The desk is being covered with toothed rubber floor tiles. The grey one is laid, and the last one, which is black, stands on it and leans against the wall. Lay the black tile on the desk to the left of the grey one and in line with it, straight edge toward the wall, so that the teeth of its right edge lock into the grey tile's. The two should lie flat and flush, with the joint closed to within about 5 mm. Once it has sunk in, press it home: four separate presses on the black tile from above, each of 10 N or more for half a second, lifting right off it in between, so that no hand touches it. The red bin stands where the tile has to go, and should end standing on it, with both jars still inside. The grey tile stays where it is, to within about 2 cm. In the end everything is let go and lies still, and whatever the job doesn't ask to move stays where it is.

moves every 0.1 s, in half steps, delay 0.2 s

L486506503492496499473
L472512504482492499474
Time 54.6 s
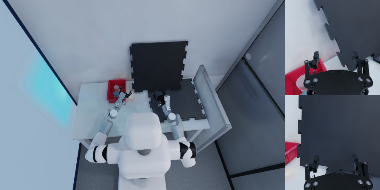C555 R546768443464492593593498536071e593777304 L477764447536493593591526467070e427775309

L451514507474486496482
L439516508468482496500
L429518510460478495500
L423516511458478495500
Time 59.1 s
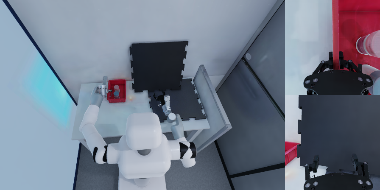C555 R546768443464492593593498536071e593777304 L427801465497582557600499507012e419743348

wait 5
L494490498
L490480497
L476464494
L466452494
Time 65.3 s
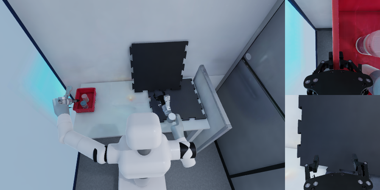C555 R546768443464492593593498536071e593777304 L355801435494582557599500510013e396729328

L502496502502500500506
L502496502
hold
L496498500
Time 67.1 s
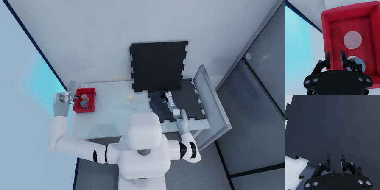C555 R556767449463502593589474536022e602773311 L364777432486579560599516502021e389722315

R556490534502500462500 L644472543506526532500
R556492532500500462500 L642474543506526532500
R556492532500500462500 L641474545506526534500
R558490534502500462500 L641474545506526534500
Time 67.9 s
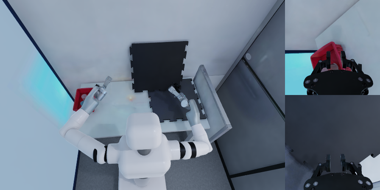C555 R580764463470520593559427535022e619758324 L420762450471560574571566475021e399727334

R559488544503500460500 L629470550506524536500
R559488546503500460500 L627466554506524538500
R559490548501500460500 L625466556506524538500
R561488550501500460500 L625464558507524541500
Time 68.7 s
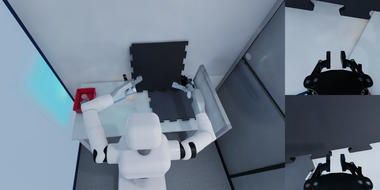C555 R604762481486532594509406533022e622745339 L473750472474539588519592465021e430709363

R519494519501500486500 L541480523505508516500
R509496511500498494500 L517490511501504508500
R502498504 L506496504
hold
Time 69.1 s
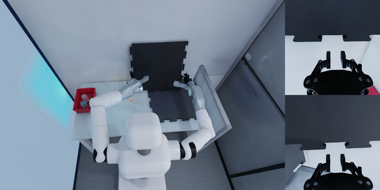C555 R610761485490533594497406533022e621742343 L484747477476534591505594467021e443702367

hold
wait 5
R497504514 L501502514
R494508528 L502506526
R491512544 L499512542
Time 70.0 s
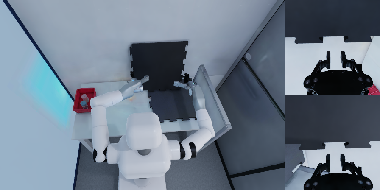C555 R609761486490533594496406533022e620742344 L485747478476533591504594467021e445702367

R491514552 L499518550
R493512546 L495516544
R498510536 L494514534
R500506524 L495512522
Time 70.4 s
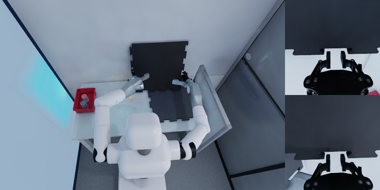C555 R607763494489533594496406533022e614741352 L486749486477533592504594467021e451703368

R499504516 L497510514
R501500508 L500506506
R502500502 L500506502
L500504500
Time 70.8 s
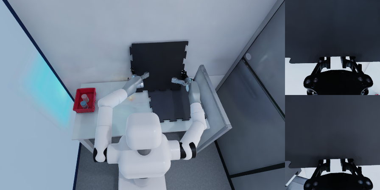C555 R607765499490533594497406533022e609739356 L485750491476533591503594467021e456706369

L500504498
L500504498
L498504500
hold
hold
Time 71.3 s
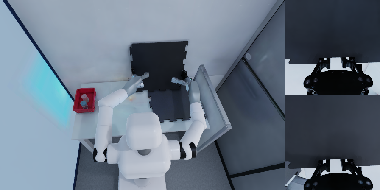C555 R607765499490533594497406533022e609739357 L485750491476533591503594467021e456706369

R500500500500502498540 L498500500500500500540
R500500500500502498540 L498500500500500500540
R500502498500500500537 L500500500500500500537
R500500500500500500534 L500500500500500500533
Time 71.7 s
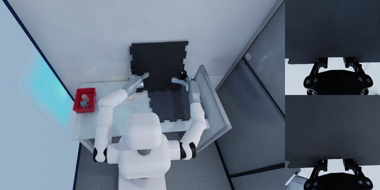C555 R607765499490533594496406533034e609739357 L485751491476533591504594467034e456706369

R500500500500500500534 L500500500500500500533
R498500500500500500534 L500500500500500500533
R498500500500500500534 L500500500500500500533
R500500500500500500534 L500500500500500500533
R500500500500500500534 L500500500500500500533
R498500500500500500534 L500500500500500500533
R500494498500500500534 L500494498500500500533
R500490496500500500534 L500490498500500500533
R500480494500500500534 L500480494500500500533
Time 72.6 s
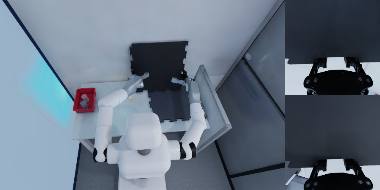C555 R607765499490533594496406533036e609739356 L485751491476533591504594467036e456706369

R500468494500500500534 L501468492502500500533
R497454488502500500534 L499454488502500498533
R497438484504500502534 L499438486502500498533
R486436467502500502534 L488436471502500500533
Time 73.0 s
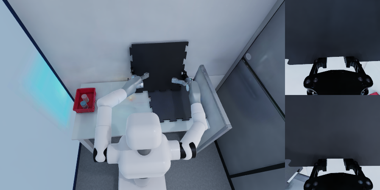C555 R607765497490536593495407536036e611739355 L485751488477536590504593464036e454703368

R477438452502500502534 L479438459502500500533
R468450440500500500534 L469450450498500500533
R466456434496500500534 L468458444496500500533
R458462437494500500534 L457464449494500498533
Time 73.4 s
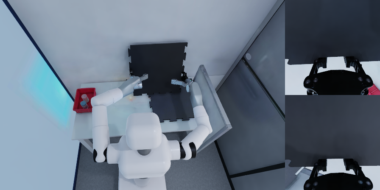C555 R604762487491542590495409542036e618740348 L482748479477542588504591458036e445697366

R451466445492500499534 L451470457492500497533
R443472448490498499534 L442476462490500499533
R441476450488500499534 L440480464488500499533
R441480452488500499534 L440486468488500499533e462450462
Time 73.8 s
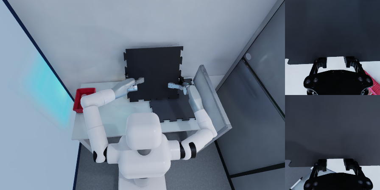C555 R595763473491553584494415553036e623741342 L473750466477553582506585447036e433690361

R441480456490500497534 L440488468488500497533e466452462
R441480458490500497534 L440488470490500499533
R438480460490498497534 L438490472490500499533
R438486460488498497534 L438498474488500499533
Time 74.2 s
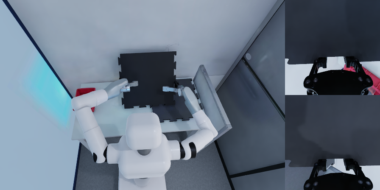C555 R583768460492566574494425566036e623740342 L461755456479566572507575434036e425683354

R438488464488500497534 L435500478488500499533
R438492466488500497534 L435502480486500499533
R438496468486500499534e488474533 L437506480486498499533
R440498470486500497534e488466535 L437512482488498499533e461518477
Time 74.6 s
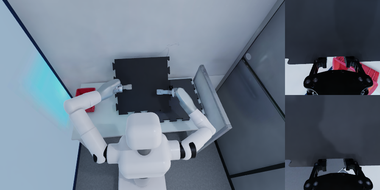C555 R572773449494578562492437577036e621740345 L449763447480577560508563422036e418680348

R442498472488500497534 L439514486488500497533e457530479
R441502478488500497534 L441522488486498495533
R443508478486500497534 L443524488484498497533
R441512480486500497534e471468542 L439528490484498499533
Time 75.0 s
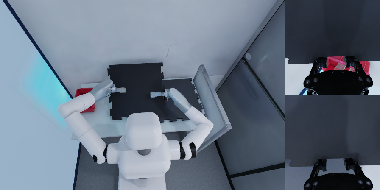C555 R560779439495587549491451587036e617736352 L437771439482586547509549413036e412683344

R441514482486500497534e471458544 L438532492484498499533e474542494
R445514486486500497534 L442536494484498497533e472552498
R448516493484500497534 L448542499486498495533
R450522493484500497534e453470539 L450542499486498495533
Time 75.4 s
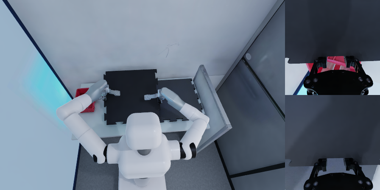C555 R548787431497594534490466594036e610732359 L425782432483593532509533406036e409688344

R450524495484500495534 L448544499484498497533
R450526499484500495534 L448548501482498497533e505550520
R452528499484502497534 L450552503482498497533e509558523
R464524506486502497534 L462550506486498495533
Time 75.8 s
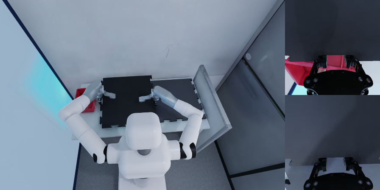C555 R538796426500598518489482598036e600729366 L415794428486598517510518402036e408696346

R471522508488502497534 L469540510488498497533
R479512513492500497534 L479526513492498497533
R483506513496500498534e467476516 L483520513496498498533
R489498513498500498534e477472515 L487508515498498500533
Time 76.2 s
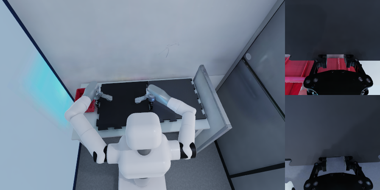C555 R532803424502600506489494599036e590729370 L409805426489599504510505401036e410705351

R493492514500500498534 L493500516500498500533
R497488516504502500534 L495490518504498500533
R495488512504502500534 L495488516504498498533
R497488512504502500534 L497486514504498498533
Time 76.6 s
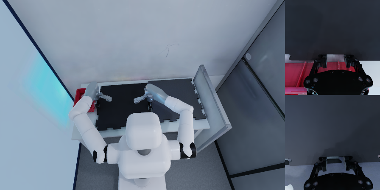C555 R530806424504600501489500599036e585726373 L407810426489599499510500400036e414710354

R497488512504500500534 L497486514504498500533
R499486512504500500534 L499486514504498500533
R499486512504502500534 L499486514504498500533
R497488508502502500534 L497486512504498500533
